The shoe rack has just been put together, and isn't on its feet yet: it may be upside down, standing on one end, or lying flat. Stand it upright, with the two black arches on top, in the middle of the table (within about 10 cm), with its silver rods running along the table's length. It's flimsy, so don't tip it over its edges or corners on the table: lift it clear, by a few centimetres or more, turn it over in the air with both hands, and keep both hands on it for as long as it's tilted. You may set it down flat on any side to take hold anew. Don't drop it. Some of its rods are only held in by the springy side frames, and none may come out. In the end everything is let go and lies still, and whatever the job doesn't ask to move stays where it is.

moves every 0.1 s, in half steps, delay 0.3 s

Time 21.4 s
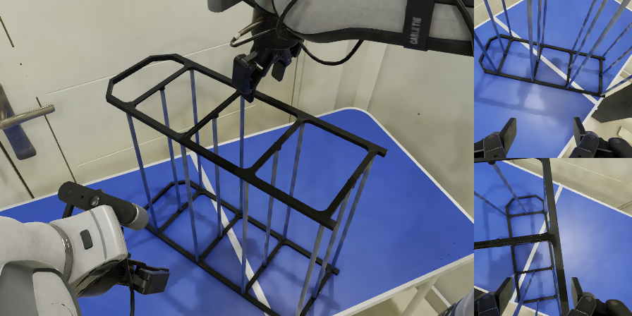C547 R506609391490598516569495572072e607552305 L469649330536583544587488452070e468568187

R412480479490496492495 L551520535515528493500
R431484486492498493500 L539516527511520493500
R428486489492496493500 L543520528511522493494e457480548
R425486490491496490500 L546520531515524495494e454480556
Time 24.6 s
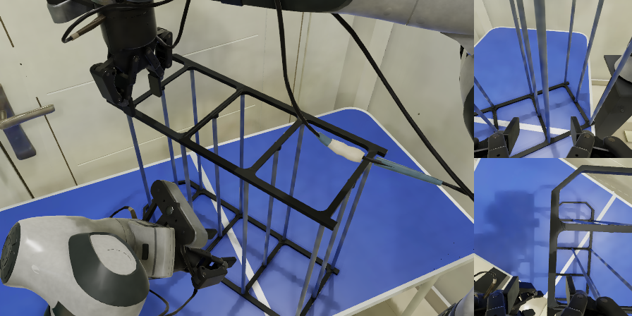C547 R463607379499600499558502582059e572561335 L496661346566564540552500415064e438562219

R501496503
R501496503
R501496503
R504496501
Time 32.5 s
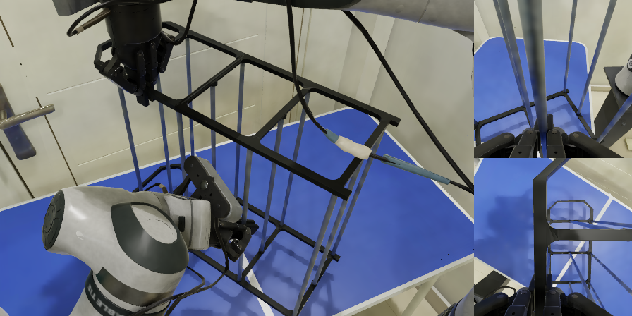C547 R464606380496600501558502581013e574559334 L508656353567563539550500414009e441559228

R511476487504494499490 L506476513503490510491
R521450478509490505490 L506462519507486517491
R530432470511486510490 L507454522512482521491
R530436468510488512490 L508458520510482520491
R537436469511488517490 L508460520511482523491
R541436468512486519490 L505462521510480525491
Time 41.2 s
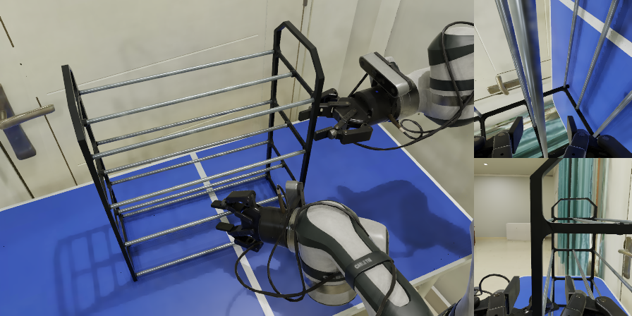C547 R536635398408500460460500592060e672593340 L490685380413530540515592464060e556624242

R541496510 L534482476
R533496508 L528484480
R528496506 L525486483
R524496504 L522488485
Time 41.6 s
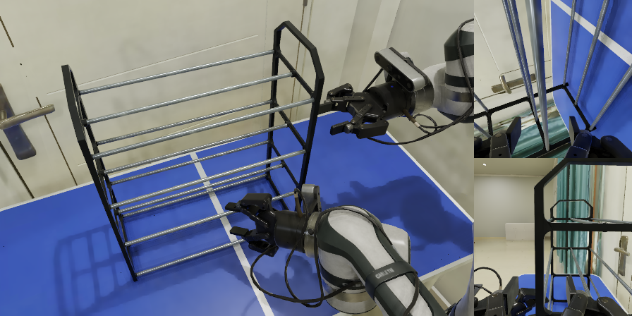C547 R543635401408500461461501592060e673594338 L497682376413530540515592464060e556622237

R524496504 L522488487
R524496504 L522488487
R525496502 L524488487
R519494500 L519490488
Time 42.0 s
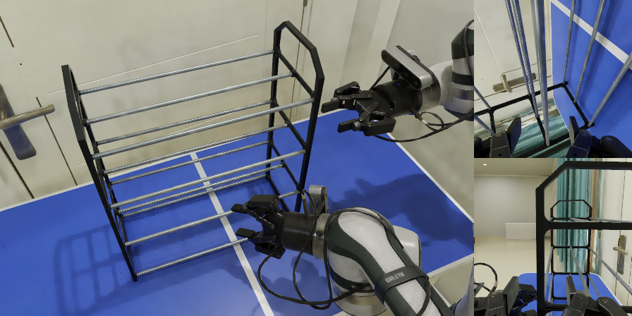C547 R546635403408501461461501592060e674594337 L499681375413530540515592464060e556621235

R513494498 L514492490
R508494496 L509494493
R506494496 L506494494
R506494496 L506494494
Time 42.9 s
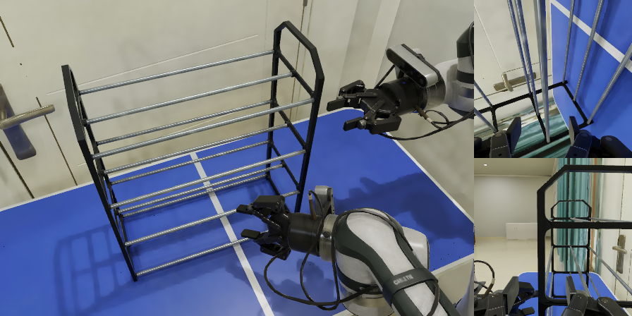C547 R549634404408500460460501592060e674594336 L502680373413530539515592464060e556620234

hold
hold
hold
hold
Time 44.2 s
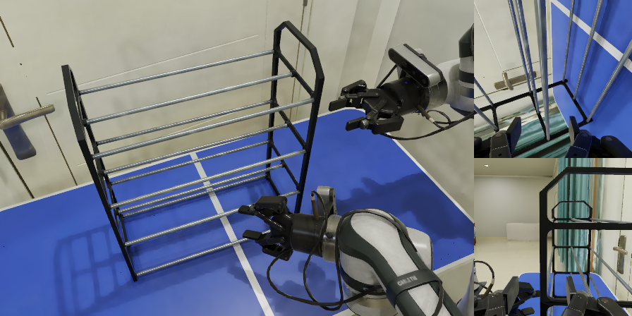C547 R549634403408500460460501592060e674594336 L502680373413530539515592464060e556620234

hold
hold
hold
hold
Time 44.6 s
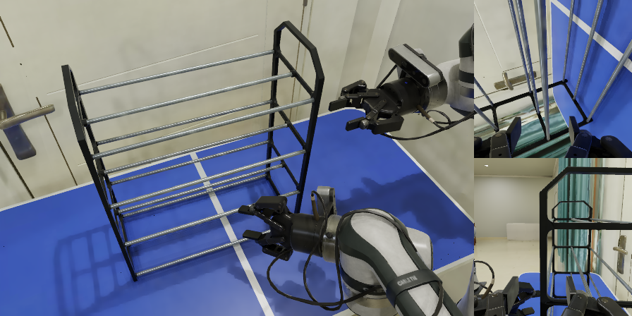C547 R549634403408500460460501592060e674594336 L502680373413530539515592464060e556620234

hold
hold
hold
hold
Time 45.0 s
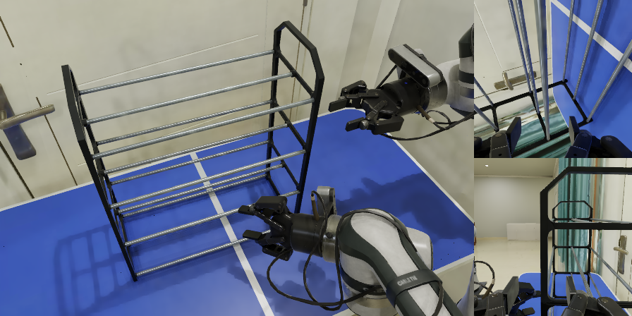C547 R549634403408500460460501592060e674594336 L502680373413530539515592464060e556620234

done
